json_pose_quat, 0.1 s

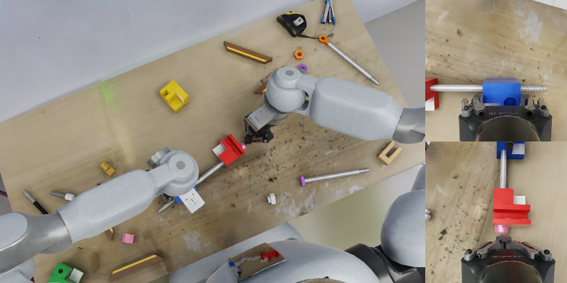R 346 -157 29, -9 33 -94, 96 26 0, 0. L 301 65 37, 0 0 -100, -24 97 0, 66. Camera 145 41 1239, 20 -9 -98, -42 -91 0
{"right": {"position": [0.346, -0.157, 0.029], "rotation": [0.136, -0.598, -0.783, -0.106], "gripper": 0.000}, "left": {"position": [0.301, 0.065, 0.037], "rotation": [0.002, -0.120, 0.993, -0.001], "gripper": 0.066}}

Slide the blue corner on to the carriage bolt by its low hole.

{"right": {"rotation": [0.135, -0.597, -0.783, -0.106]}, "left": {"rotation": [0.002, -0.119, 0.993, 0.000], "gripper": 0.031}}
